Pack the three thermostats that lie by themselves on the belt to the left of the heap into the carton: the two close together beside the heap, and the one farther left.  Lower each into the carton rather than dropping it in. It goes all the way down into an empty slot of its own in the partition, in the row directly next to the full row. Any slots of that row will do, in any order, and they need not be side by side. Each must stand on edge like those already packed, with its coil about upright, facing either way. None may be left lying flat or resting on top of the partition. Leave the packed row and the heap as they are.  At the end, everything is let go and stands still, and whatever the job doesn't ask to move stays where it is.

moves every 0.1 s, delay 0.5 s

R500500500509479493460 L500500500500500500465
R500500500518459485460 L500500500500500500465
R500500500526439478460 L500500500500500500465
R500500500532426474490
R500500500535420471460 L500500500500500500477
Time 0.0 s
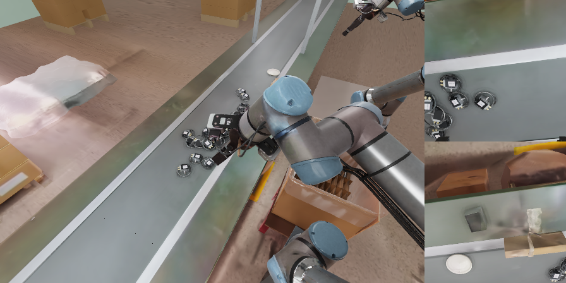C549 R685622564462587532435500424087 L504625351465588531436501423088

R500500500536416470463 L500500500500500500493
R500500500538413469477
R500500500539410468477
R500500500541407466488
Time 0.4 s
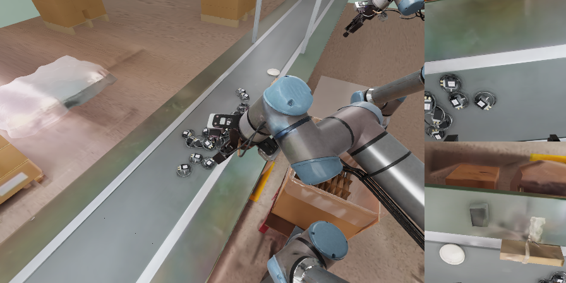C549 R685622563462587532466519408060 L504625351465588531436501423059

R500500500542404465500
R500500500534422472500
R500500500526439478500
R500501500519457484500
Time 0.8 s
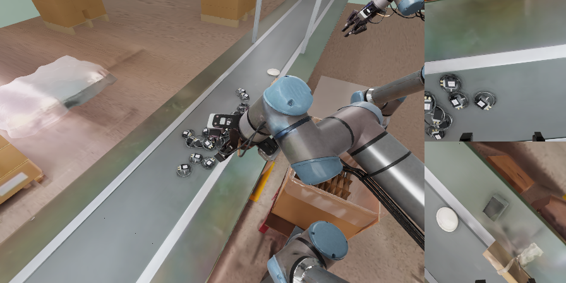C549 R685622563462587531531544416025 L504625351465588531436501423053

R500500500511474491500
R500500500506486495500
R500500500503493498500
R500500500501497499500
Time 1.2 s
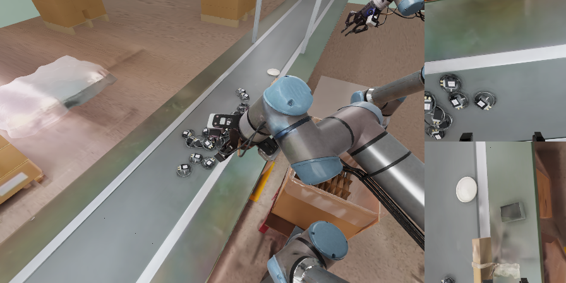C549 R685623563462587531580548463024 L504625351465588531436501423053

hold
hold
hold
hold
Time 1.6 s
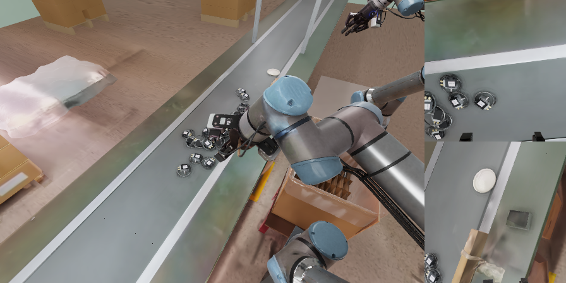C549 R685623563462587531589544486024 L504625351465588531436501423053

R499500500
R494501497500497499500
R488502492499493498500
R479502486499487496500
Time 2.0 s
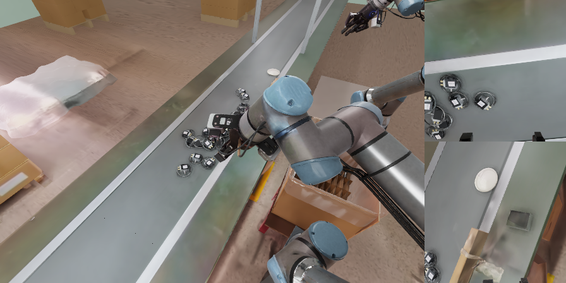C549 R685623563462587531589543488024 L504625351465588531436501423053

R471504479498481494500
R462505471497475492500
R455507463497470490500
R448508455497465488500
R443510446497460487500
R439511437497455485500
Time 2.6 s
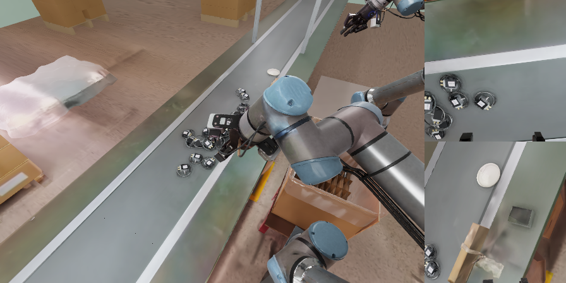C549 R682623560462588527591541493024 L504625351465588531436501423053

R437513427498451484500
R436514417499447483500
R437516407500444482500
R440517398501441482500
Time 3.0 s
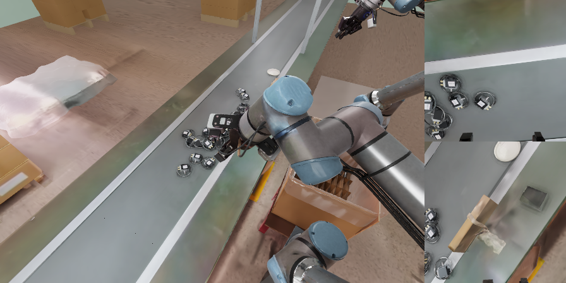C549 R671625551464592515593534516024 L504625351465588531436501423053

R444519389502439481500
R450520381503437481500
R465515406502452486500
R471516401503451486500
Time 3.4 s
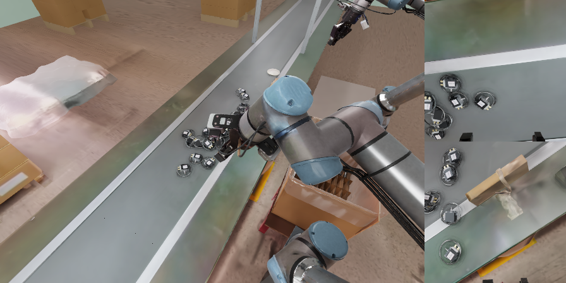C549 R656628534474597500582522553024 L504625351465588531436501423053

R477517396504450486500
R481519383505445485500
R488521373506441484500
R493517400505454487500
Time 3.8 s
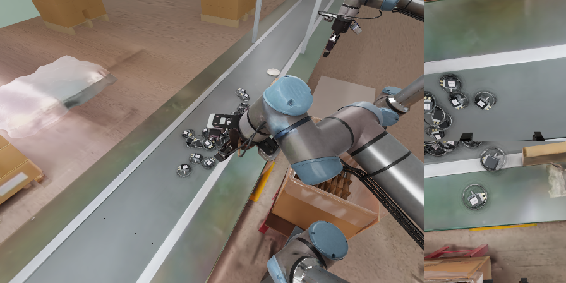C549 R643633508491599493549511587024 L504625351465588531436501423053

R500517397506453488500
R507518396507453488500
R514519389508450488500
R521520385508449488500
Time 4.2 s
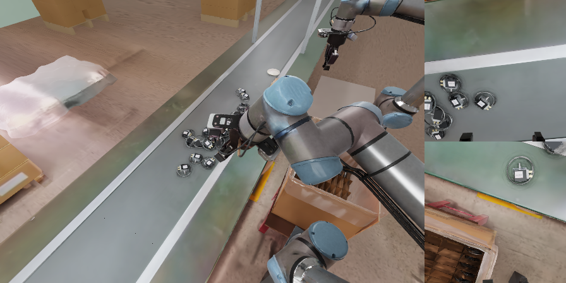C549 R637637483506600495510504599024 L504625351465588531436501423053

R527520387508450488500
R531519394508453489500
R533518404508457490500
R533516416507462491500
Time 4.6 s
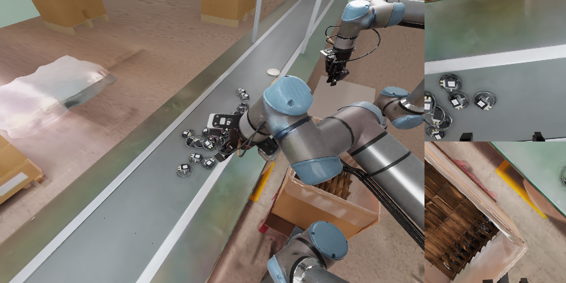C549 R637641458517598505470500595024 L504625351465588531436501423053

R531514430507468493500
R527511444505474494500
R520508460504481496500
R513505475502488498500
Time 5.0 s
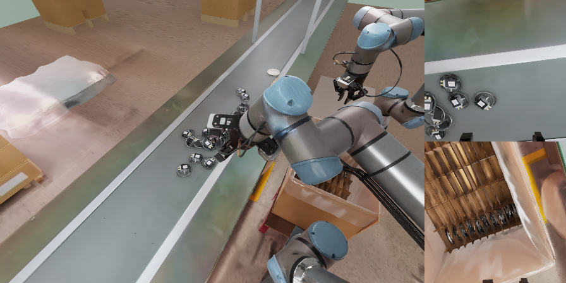C549 R643646432521596520435499576024 L504625351465588531436501423053

R508503486501493499500
R504501493501497500500
R502500497
hold
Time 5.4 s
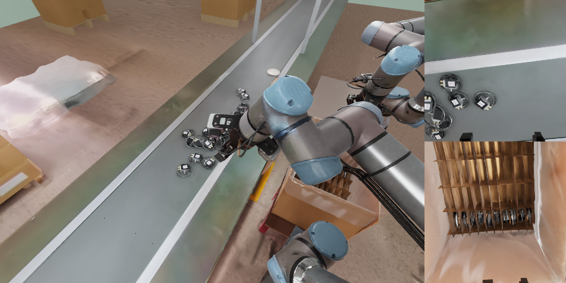C549 R650649415521593530417500556024 L504625351465588531436501423053

hold
hold
hold
hold
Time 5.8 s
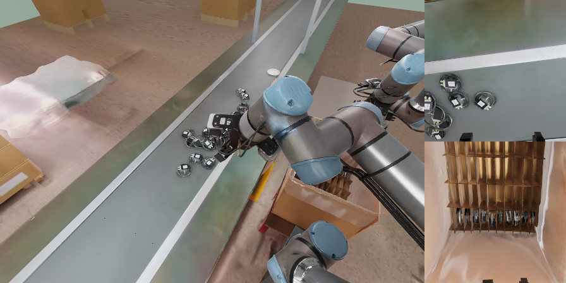C549 R652650412520593532414500552024 L504625351465588531436501423053

hold
L498501503
L494503512499499498500
L487508526499498496500
L479515544498496494500
L470524562497494492500
L462536578495492489500
L456550593494491488500
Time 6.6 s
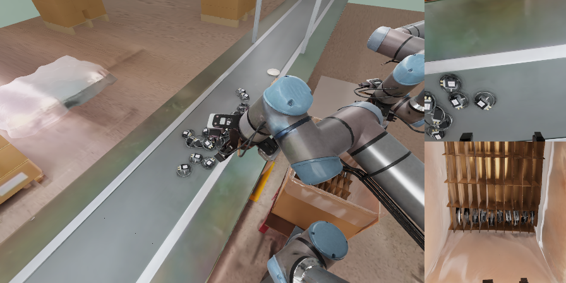C549 R652649412519593533414500552024 L504625351465588531436501423053

L451566604493489486500
L462556583495491489500
L460570587494491488500
L460586590494490488500
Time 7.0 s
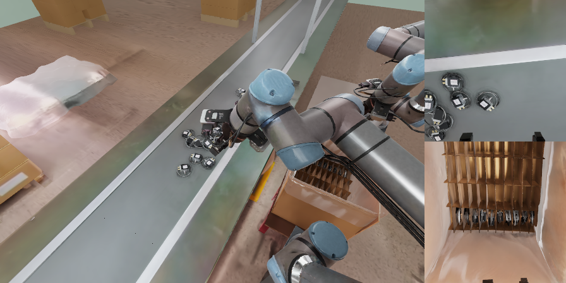C549 R652649412519593533414500552024 L498629362469591528439503421053

L468572571495492490500
L466590576494490489500
L467607577493489489500
L474588561494491491500
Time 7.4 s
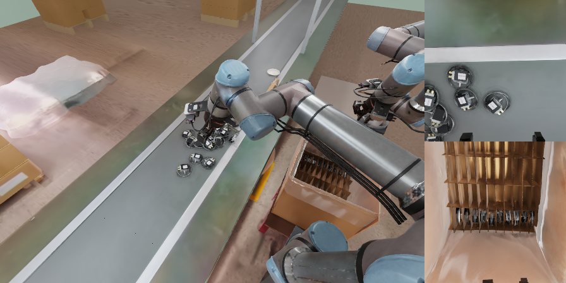C549 R652649412519593533414500552024 L487643385476595521446505416053

L475604563493491490500
L477615560493490490500
L483593546494492492500
L485603544494492492500
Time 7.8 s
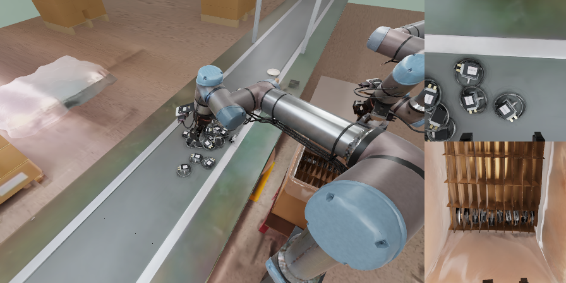C549 R652649412519593533414500552024 L479663403484598514453505412053

L488604539494492493500
L490605535494492493500
L492596528494493494500
L495576520495494495500
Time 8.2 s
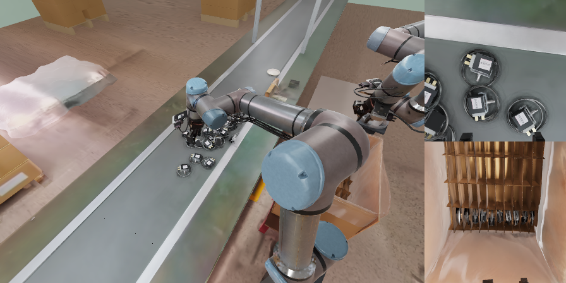C549 R652649412519593533414500552024 L472688418491599508461504408053

L497551513497496497500
L499530508498498498500
L499516504
L500508503
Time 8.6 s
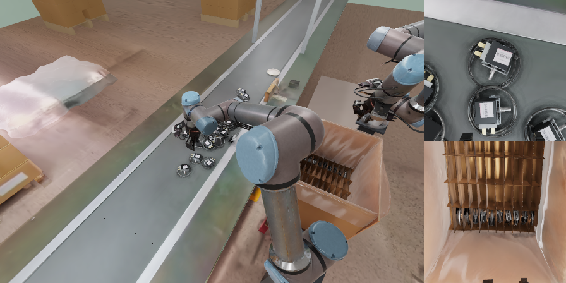C549 R652649412519593533414500552024 L470712427497600502467501406053

L500504502
L500502501
hold
hold
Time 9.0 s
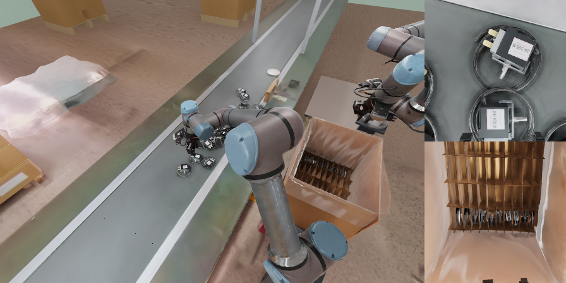C549 R652649412519593533414500552024 L469724430499600499470499405053

hold
hold
L502512500
L505534500500499500500
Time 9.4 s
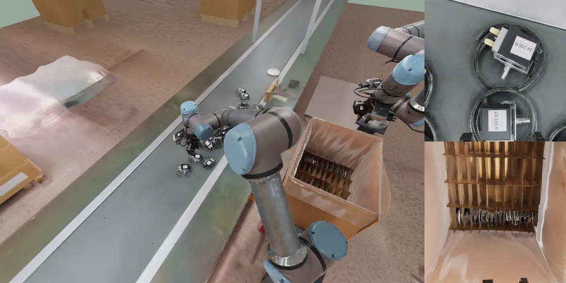C549 R652649412519593533414500552024 L469725430500600499470499405053

L507546499
L507541498
L505530498
L503517498
L502509498
L502505498
L501503498
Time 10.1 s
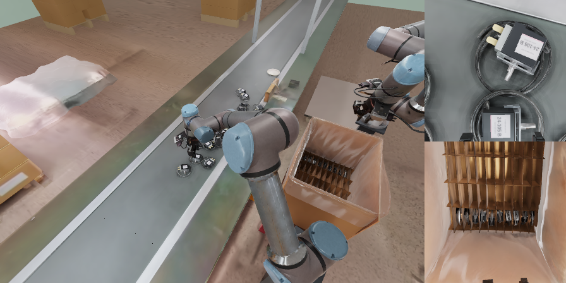C549 R652649412519593533414500552024 L470732431500600500470499405053

L501502499
hold
hold
hold
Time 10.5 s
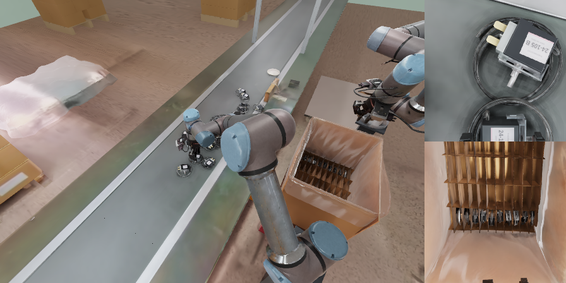C549 R652649412519593533414500552024 L470736431500600500471499404053

hold
L500499500500499500460
L500499500500499500460
L500499500500500500460
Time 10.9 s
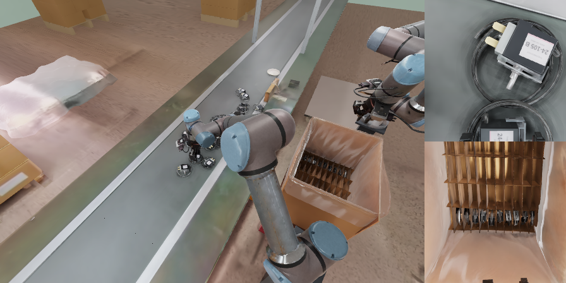C549 R652649412519593533414500552024 L471737430500600499471499404053

hold
L500498500501500500461
L500496499500500500461
L500484500501500500461
L500472500
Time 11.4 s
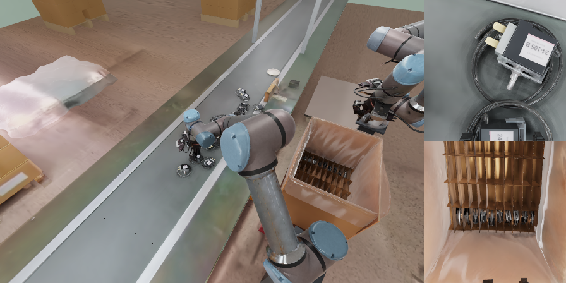C549 R652649412519593533414500552024 L471737430500600499471499404040

L511460501499500497490
L523450503498500495490
L533444505497500493490
L541441507496500491490
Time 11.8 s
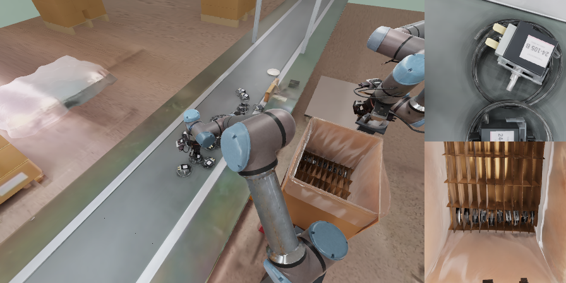C549 R652649412519593533414500552024 L471736430500600499471499404039

L545440507496499490490
L547439507496499490490
L548439507495499489490
L548439507495499489490
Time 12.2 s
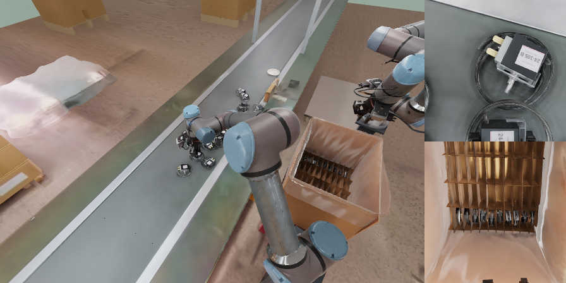C549 R652649412519593533414500552024 L474727430503600498471499404039

L537453505497500492490
L525467504498500495490
L514480502
L507489502
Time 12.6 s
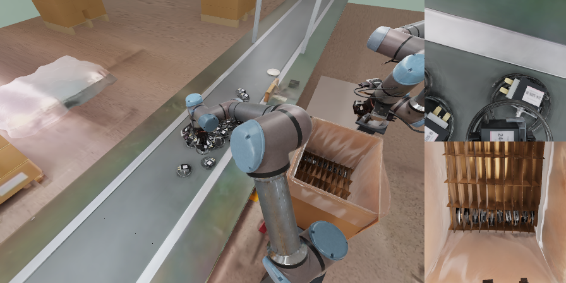C549 R652649412519593533414500552024 L485713432511599494472497404039

L503493501
L501495501
L500496501
L499498501
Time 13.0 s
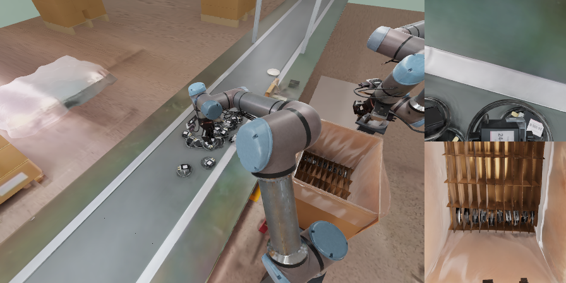C549 R652649412519593533414500552024 L493703433518598491472496404039

hold
hold
hold
hold
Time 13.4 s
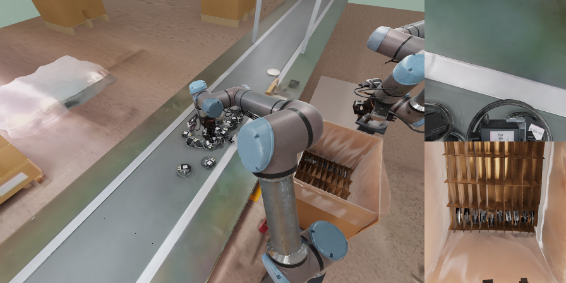C549 R652649412519593533414500552024 L494702433518598491472496404039

L505502500499500498490
L521503501497499495490
L546504501494498490490
L577505500489497484490
L608503497483495478490
L636499492477494473490
L613499491480495478490
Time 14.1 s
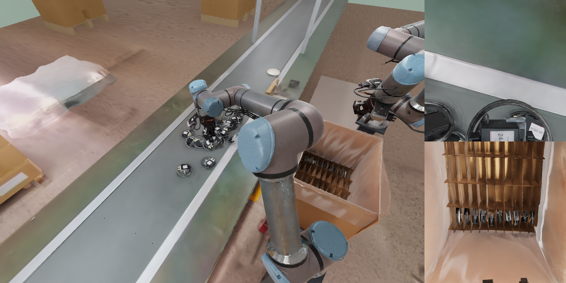C549 R652649412519593533414500552024 L495701433519598491472497404039

L628492486475493476490
L641483480468491475490
L615484482473492480490
L631475477466490479490
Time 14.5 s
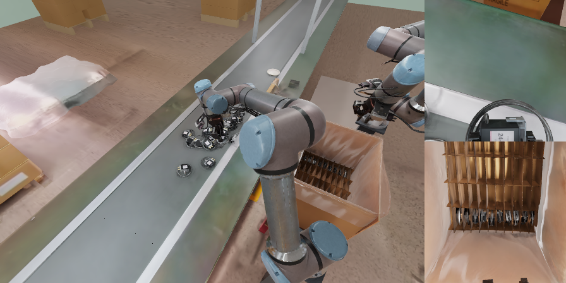C549 R652649412519593533414500552024 L514702434532593483474492404039

L642465474460488480490
L614470478466490484490
L627461475459488485490
L633454474453486487490
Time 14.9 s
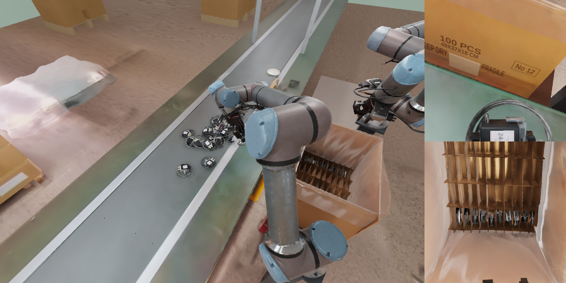C549 R652649412519593533414500552024 L546699431552579467476477406039

L606462479462489491490
L614457479456487493490
L616456481452487497490
L623454481447485500490
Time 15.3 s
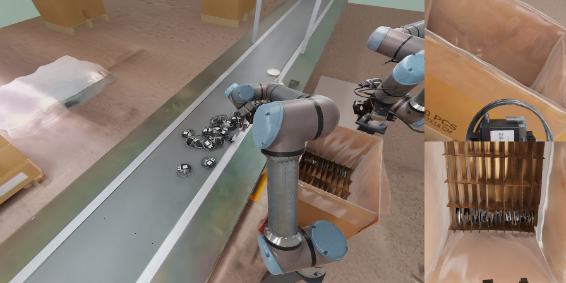C549 R652649412519593533414500552024 L576692426566558453478454414039

L597465486457489501490
L594468488456489504490
L589473490458490507490
L587477490458490509490
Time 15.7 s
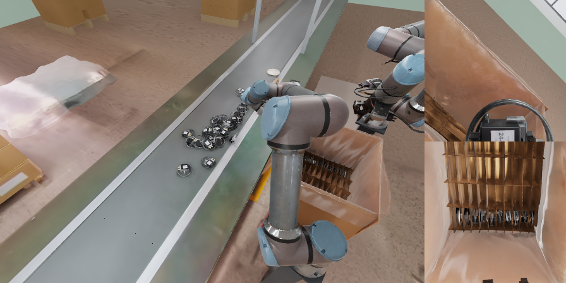C549 R652649412519593533414500552024 L604681421576533444481429432039

L580482491460491510490
L567487492466492510490
L550493494475494508490
L532497496483496506490
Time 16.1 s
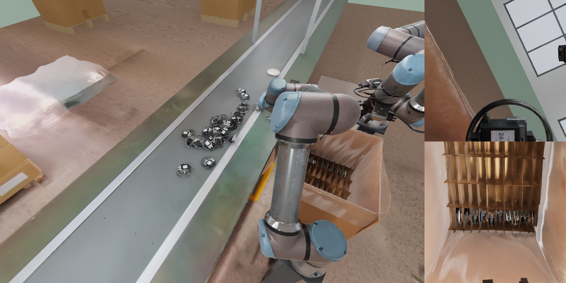C549 R652649412519593533414500552024 L629672417581512443488408462039

L519500497490498504490
L509501498494499502490
L505501499497499501490
L502501499
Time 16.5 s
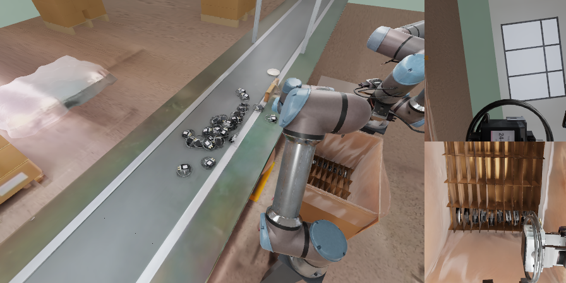C549 R652649412519593533414500552024 L647667415585502447497400492039

L501502499
L500502499
hold
hold
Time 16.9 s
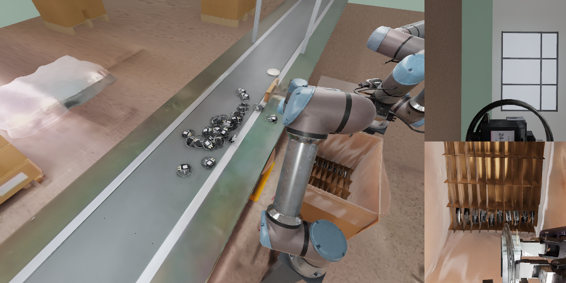C549 R652649412519593533414500552024 L651667415586500449500400499039

hold
hold
hold
hold
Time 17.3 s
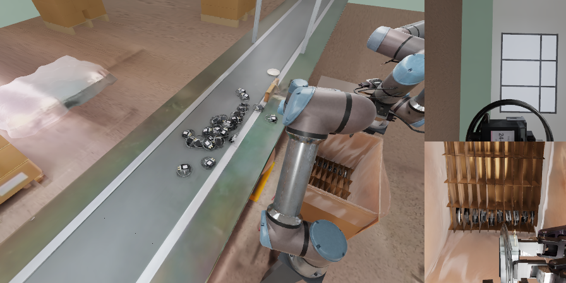C549 R652649412519593533414500552024 L652667415586500449500400500039

R498508500
R496522502
R495530502
R495527502
R496520502
R498512501
R499506501
R499503501
R499502501
